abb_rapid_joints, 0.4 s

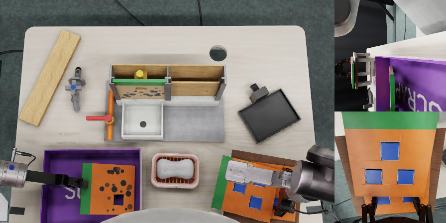R joints 79 76 -120 -132 39 61 16, 200 -260 128, 0 0 -100, 97 -26 0, 68. L joints -54 53 125 -64 72 -24 62, 226 206 63, -12 -91 -40, 0 40 -92, 8. Camera 145 -1 1092, 25 0 -97, -1 -100 0
T_ROB_R: MoveAbsJ [79.4,75.7,-120.2,-132.4,38.6,61.5,16.0], vmax, fine, tool0;
T_ROB_R: g_MoveTo 67.8;
T_ROB_L: MoveAbsJ [-54.3,52.8,125.2,-64.0,72.3,-23.9,61.8], vmax, fine, tool0;
T_ROB_L: g_MoveTo 8.0;

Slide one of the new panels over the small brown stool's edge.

T_ROB_R: MoveAbsJ [79.3,75.5,-120.1,-132.4,38.8,61.7,15.7], vmax, fine, tool0;
T_ROB_R: g_MoveTo 69.3;
T_ROB_L: MoveAbsJ [-53.8,52.2,125.0,-63.1,72.1,-23.7,62.6], vmax, fine, tool0;
T_ROB_L: g_MoveTo 29.6;
